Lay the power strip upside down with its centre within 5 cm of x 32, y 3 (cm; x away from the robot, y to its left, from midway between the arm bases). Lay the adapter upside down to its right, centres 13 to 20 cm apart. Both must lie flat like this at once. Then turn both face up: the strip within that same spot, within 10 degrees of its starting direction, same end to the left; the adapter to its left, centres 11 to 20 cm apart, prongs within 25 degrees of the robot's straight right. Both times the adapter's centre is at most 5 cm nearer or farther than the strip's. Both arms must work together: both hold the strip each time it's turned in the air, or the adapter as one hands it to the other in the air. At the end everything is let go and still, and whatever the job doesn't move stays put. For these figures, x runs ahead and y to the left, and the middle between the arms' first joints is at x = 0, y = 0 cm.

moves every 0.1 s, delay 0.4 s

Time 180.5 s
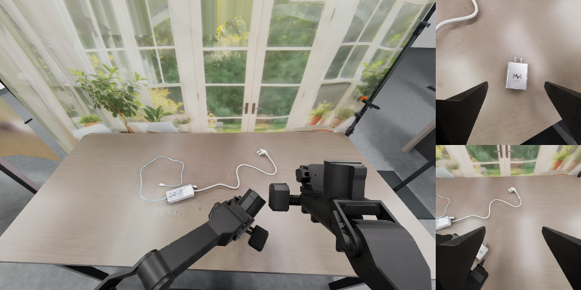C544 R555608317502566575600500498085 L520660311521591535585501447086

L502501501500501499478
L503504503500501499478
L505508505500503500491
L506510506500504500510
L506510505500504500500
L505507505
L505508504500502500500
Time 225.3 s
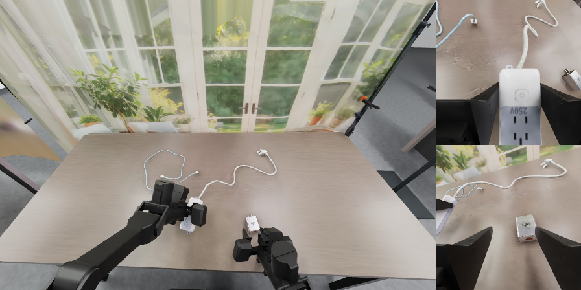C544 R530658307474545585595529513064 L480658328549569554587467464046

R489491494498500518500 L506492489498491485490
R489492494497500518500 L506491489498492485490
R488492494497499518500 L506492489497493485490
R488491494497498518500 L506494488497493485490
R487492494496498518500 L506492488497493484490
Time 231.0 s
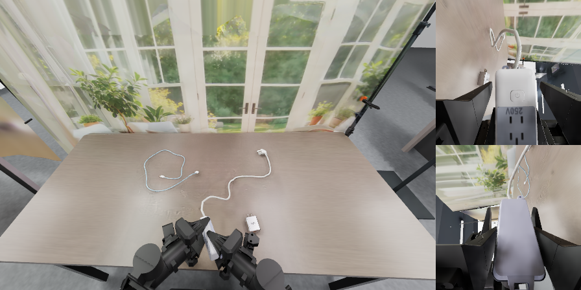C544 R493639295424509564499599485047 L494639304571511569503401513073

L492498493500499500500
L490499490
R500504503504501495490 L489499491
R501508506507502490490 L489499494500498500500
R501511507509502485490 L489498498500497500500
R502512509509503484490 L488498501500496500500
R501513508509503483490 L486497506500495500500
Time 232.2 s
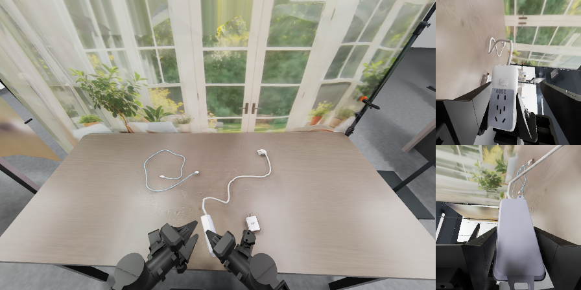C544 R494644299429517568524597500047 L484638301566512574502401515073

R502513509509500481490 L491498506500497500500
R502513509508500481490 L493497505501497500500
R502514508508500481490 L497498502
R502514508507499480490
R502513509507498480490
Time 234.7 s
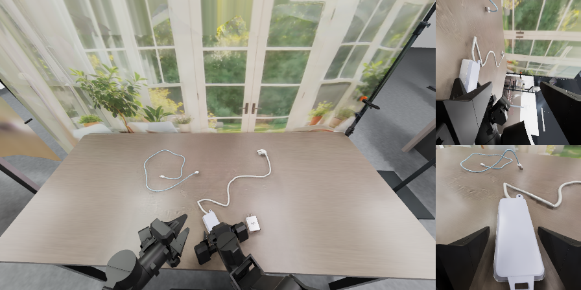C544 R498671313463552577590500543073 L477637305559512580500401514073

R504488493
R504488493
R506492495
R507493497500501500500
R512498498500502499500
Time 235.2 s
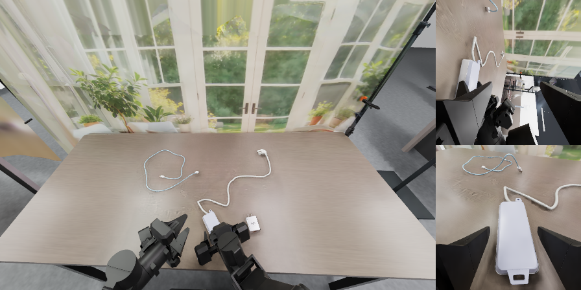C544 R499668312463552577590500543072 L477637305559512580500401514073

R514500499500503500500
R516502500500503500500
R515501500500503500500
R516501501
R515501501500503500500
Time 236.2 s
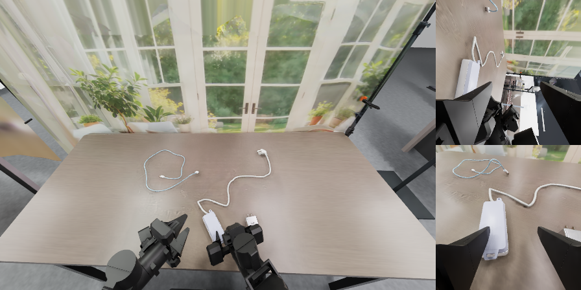C544 R510664310468552579593500537072 L477637305559512580500401514073

R515502500499503500500
R515502500499503500500
R515502500500504499500
R515501501500504499500
R513502500
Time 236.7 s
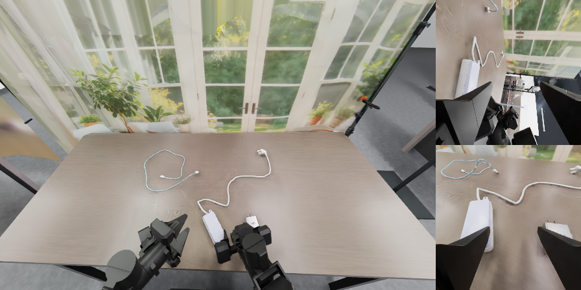C544 R517664311473552581595500531072 L477637305559512580500401514073

R510500501500502500500
R508502499500502500493
R509501499500502500493
R511501500500502500500
R510501500500502500500
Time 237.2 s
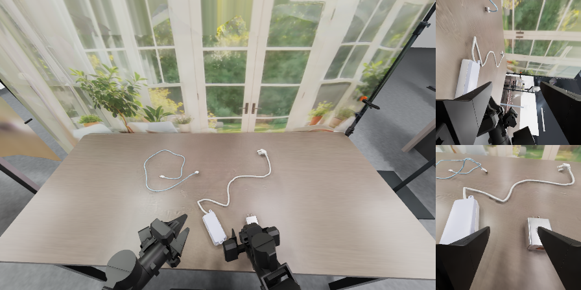C544 R524664311478552582597500526072 L477637305559512580500401514073

R508502500499502500500
R508502500499502500500
R507501500
R506500500500502500500
R505501500
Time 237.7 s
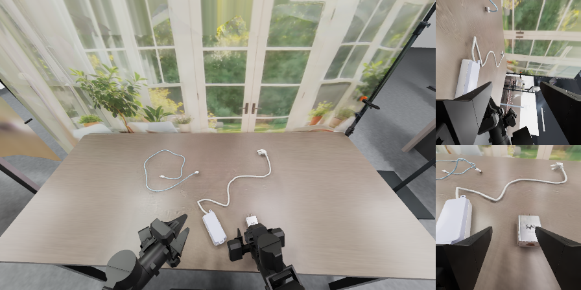C544 R528665311481552583597500523064 L477637305559512580500401514073

R505501500
R505501500500501500500
R504501499
R505501499500501500500
R505501500499502500500
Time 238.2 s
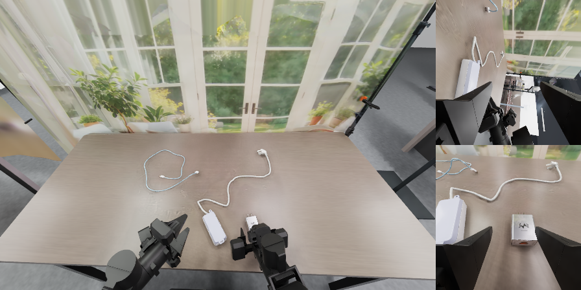C544 R532665312483552584598500519064 L477637305559512580500401514073

R505502500
R504501500
R504501500500501500500
R505501499
R504501499
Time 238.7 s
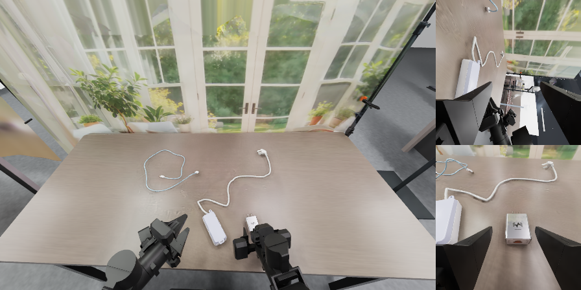C544 R534665311485552584598500518064 L477637305559512580500401514073

R502501500
hold
hold
hold
hold
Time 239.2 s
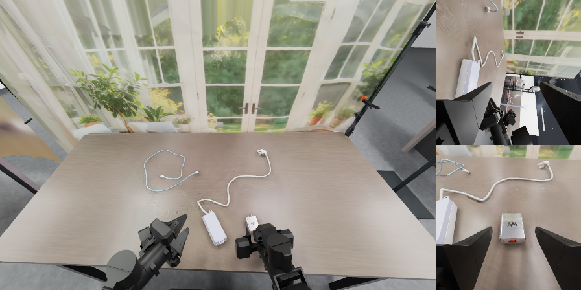C544 R536665312486552584599501516064 L477637305559512580500401514073

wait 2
R500505501
R499508503
R498511504
R498513505
R499511504
R499508504
R499504502500500500461
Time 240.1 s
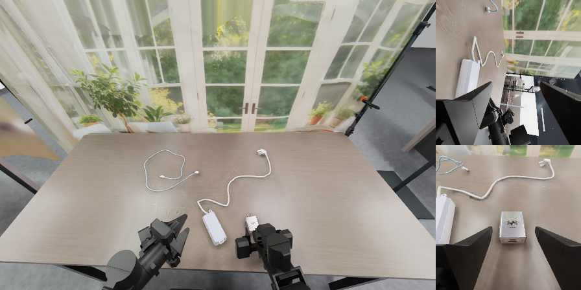C544 R536667312486552584599501516064 L477637305559512580500401514073

R500502501500500499461
R500500500500500499475
R501500500500501500487
R501500500500501500487
R501500500500500500487
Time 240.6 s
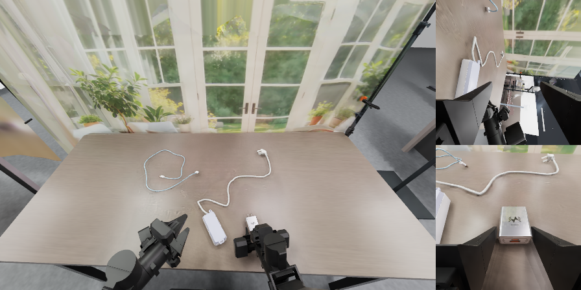C544 R535671314485552584599501517045 L477637305559512580500401514073

R500497500
R500494500
R498491499500501503490
R497488498500501505490
R495487497501502509490
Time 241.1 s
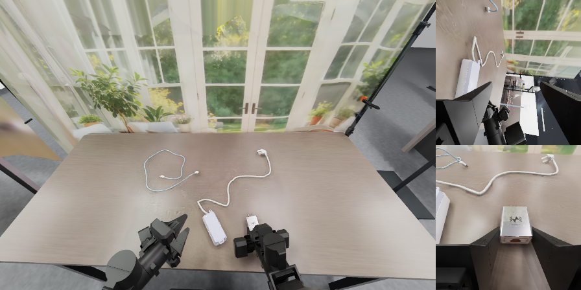C544 R535671314486552584599500516039 L477637305559512580500401514073

R493487496501502512490
R492489495500502513490
R492488495500501513490
R491489494499501513490
R491490494499501514490
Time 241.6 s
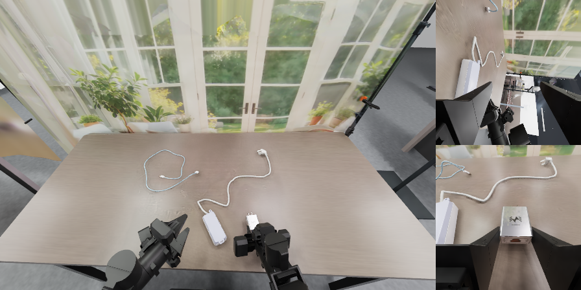C544 R534666313483550585599508515039 L477637305559512580500401514073

R491490494499501514490
R491490494499501514490
R490489494499501515490
R490491493498501516490
R490491493498500516490
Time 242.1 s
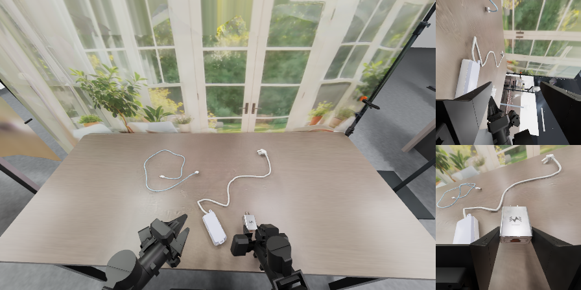C544 R529660310474545585594533511039 L477637305559512580500401514073

R490491493498500516490
R489491493497500516490
R489491493497500516490
R489492493497499516490
R490493493496499516490 L501500500500501500500
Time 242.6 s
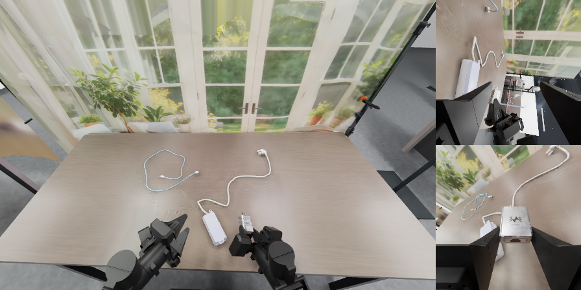C544 R524655307464539585582557508039 L477637305559511580500401514073

R489491493496499516490 L506501497499503500500
R489492492495499517490 L511502495499504500500
R489492492495498517490 L514502494499505500500
R489492493495498516490 L514502495499505500500
R488493492495497515490 L514502495498505500492
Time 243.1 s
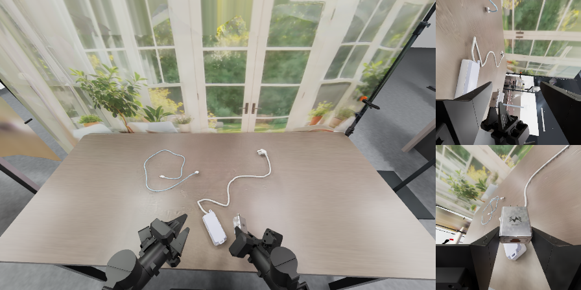C544 R519651305455533583565576505039 L478637305559512580500401514073

R489492493495497516490 L514502494498505500492
R493496495496498510490 L509501496499503500500
R494496496496499508490 L507502497499503500500
R493495495496498509490 L508502497499503500500
R494495496496498510490 L509502496499503500500
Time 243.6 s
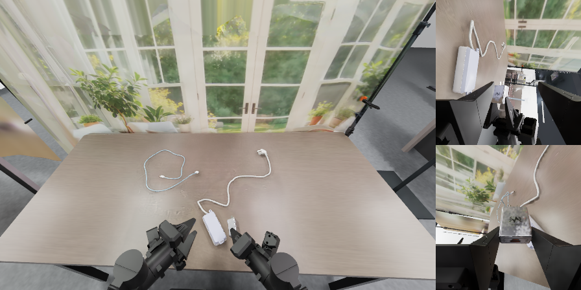C544 R513647301445526579541591499039 L484637302566513574502401516064

R494495496496498509490 L509501496499503500500
R494496496496498508490 L508501497499503500500
R494496495496498508490 L508502497499503500500
R495496497497498507490 L506503497
R495496497497499506490 L505501498499502500500
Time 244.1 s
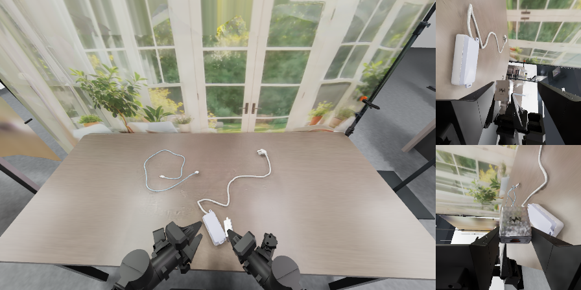C544 R510645299439521576525597493039 L489638300570514570503401517065

R495496497497499506490 L505502498499502500500
R496496497498498505490 L505501498499502500500
R497497498498498505490 L505501497499502500500
R497498498498499504490 L505501498499502500500
R497499498497499503490 L504502498
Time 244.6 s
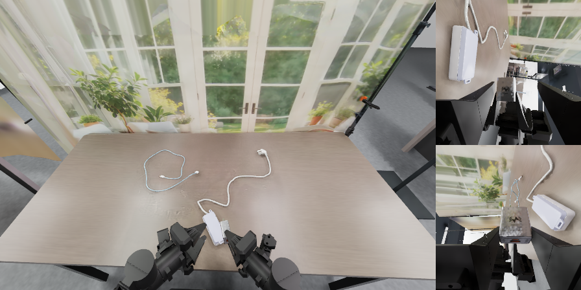C544 R507643297434518573514598488039 L492638299572515568503402518065

R497498498497499504490 L504502498499502501500
R496497498498499504490 L504502498
R497497497498499504490 L505501498500502500500
R497497498498499504490 L505501497
R497497498497498504490 L505501498499502500500
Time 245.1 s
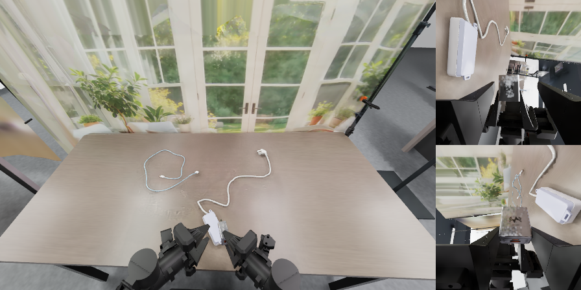C544 R505641297432516572507599484039 L494639298574516566504402519065

R498498499498499503490 L503503498
R497498498498499503490 L503502498
R497498498498499503490 L504501498500502500500
R498499499 L502502499
hold
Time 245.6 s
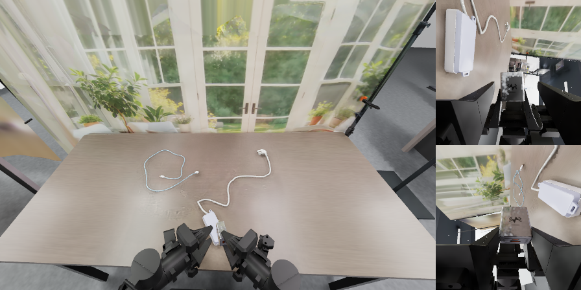C544 R504640295429514569500598480039 L496639297575516564505402519065

hold
hold
hold
L504501502
L507503505
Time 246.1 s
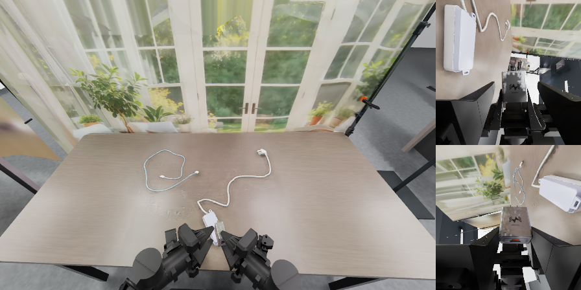C544 R503639295429513569497598478039 L497639297576516562505402519065

L510502508
L510503509499499500500
L510504510
L509503508
L508502507
L505502504
L503502502
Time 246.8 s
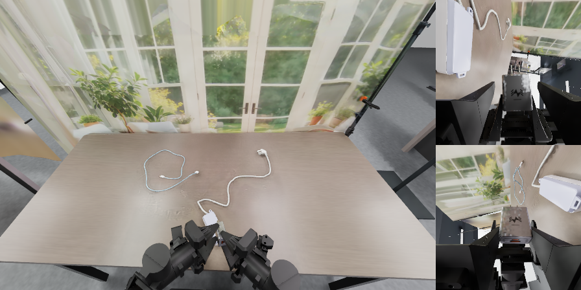C544 R503639295429513569497598478039 L501641300576517562505402520065

L501500501500500499461
L500499500500500499461
L499500500500500500476
L500500500500500500487
L500500500500500500487
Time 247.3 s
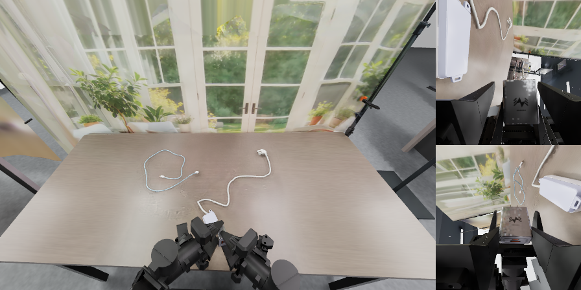C544 R503639295429513569497598478039 L504642302576517562505402521050

L499501500499500500487
hold
hold
hold
hold
R502499499500500500526
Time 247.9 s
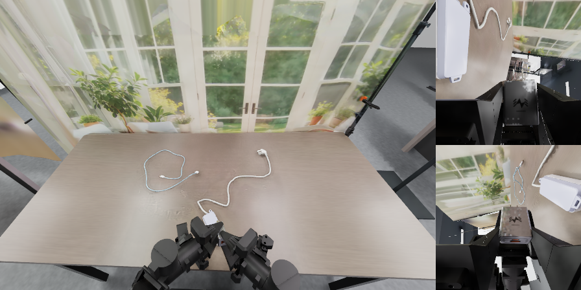C544 R503639295429513569497598478039 L504642302576517562505402521039

R503501499500500500526
R508500499501502500520 L500500501501500501490
R512500498500503500500 L500502500
R514499498500504500500
R513501498500503500500 L496502501504500508490
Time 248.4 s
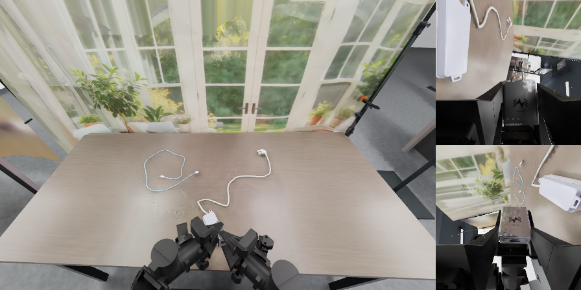C544 R503639295429513569497598478054 L504642302577517562505402521039

R510500498500503500500 L492505502507500514490
R507500499 L490507502508502518490
R503500499 L490506501508503518490
L491506501509504519490
L491506501509504519490
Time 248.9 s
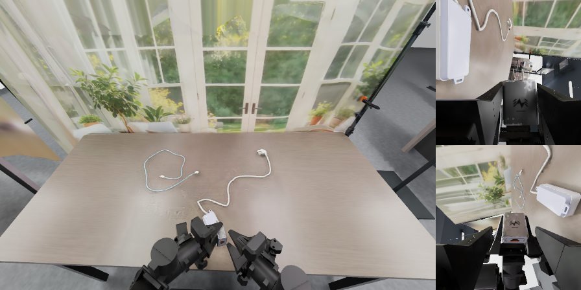C544 R509639294432512573496598479064 L503642302575520562511402518039

L490506502508505519490
L490506502508506519490
L490506502508506519490
L490507502507507519490
R499500501501500497500 L489507502507508518490
